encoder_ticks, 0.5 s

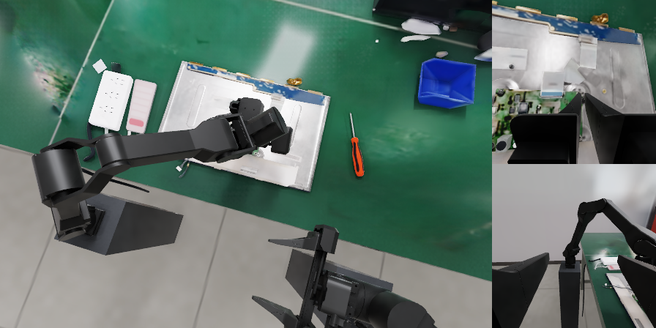R joints 68 24 20 5 -22 1, 39 -89 279, 1 100 3, 100 -1 -1, 85. L joints -52 118 81 -25 -18 -53, 337 0 53, 53 -16 -83, 3 -98 21, 4. Camera 89 -39 781, 21 6 -98, 28 -96 0
2816,2322,2279,2110,1797,2059,85,1452,3387,2968,1764,1838,1444,4

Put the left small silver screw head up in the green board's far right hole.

2816,2322,2279,2110,1797,2059,85,1478,3463,3114,1614,1904,1120,1
